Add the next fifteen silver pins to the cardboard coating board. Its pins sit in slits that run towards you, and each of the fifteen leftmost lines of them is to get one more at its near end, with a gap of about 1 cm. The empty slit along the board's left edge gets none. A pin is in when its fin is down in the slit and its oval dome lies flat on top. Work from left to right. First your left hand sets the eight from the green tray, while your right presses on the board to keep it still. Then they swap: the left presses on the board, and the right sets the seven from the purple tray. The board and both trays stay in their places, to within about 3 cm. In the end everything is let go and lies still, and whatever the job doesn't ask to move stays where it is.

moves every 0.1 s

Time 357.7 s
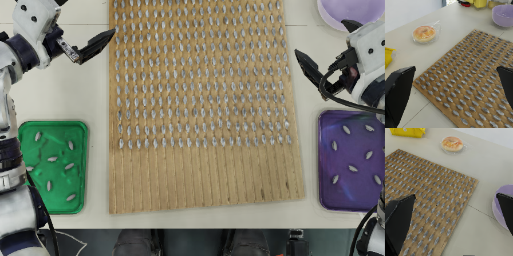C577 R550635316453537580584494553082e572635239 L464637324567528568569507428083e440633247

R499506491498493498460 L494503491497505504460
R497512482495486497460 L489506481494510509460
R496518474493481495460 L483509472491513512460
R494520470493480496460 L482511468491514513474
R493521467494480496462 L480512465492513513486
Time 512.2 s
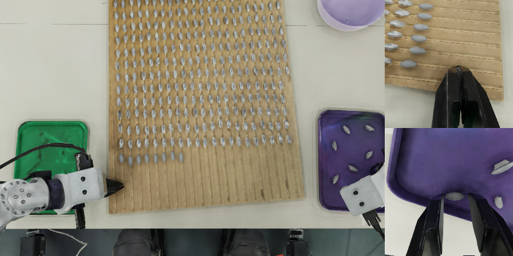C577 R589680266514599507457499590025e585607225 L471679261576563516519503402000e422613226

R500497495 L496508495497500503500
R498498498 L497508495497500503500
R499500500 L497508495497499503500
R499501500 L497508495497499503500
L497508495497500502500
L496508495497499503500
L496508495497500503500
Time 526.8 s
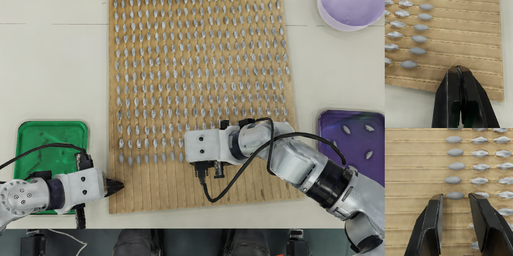C577 R502679276434575496491498600026e566633247 L471679261576563517519503402000e422613226

R501493498 L496508494497500503500
R512489501500497494500 L496508495497500503500
R521486505501494490500 L496508495497500503500
R531487508503491487500 L496508494497500503500
R537492507503490486500 L496508494497500503500
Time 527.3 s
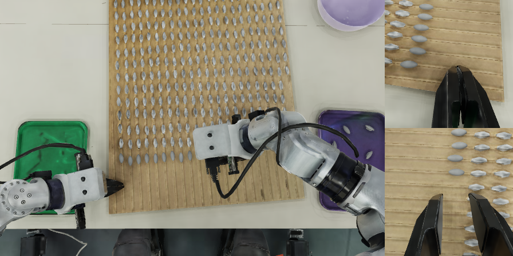C577 R510675277445583491484500599026e567627249 L471679261576563517519503402000e422613226

R527496506503493490500 L496508494497500503500
R527497508503494491500 L496508494497500503500
R531497509503494490500 L496508495497500503500
R532496510504494491500 L496508495497500503500
R533497510504494491500 L496508494497500503500
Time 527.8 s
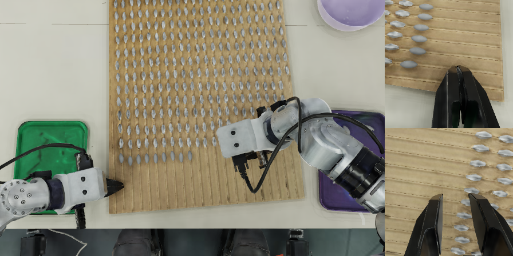C577 R524675279460591489475500597026e571622248 L471679261576563516519503402000e422613226

R536496511505493490500 L496508494497500503500
R535496511505494490500 L496508495497500503500
R537497511505493490500 L496508495497500503500
R538498511505493490500 L496508494497500503500
R538497512505494491500 L496508494497500503500
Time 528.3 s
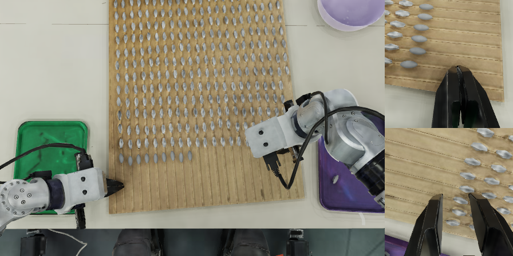C577 R539675282475596490465500594026e573618246 L471679261576563516519503402000e422613226

R538498512505493490500 L496508494497500503500
R540498512506493490500 L496508494497500503500
R538498512506494490500 L496508494497500503500
R539498511506494490500 L496508495497500503500
R540499511506493489500 L496508494497500503500
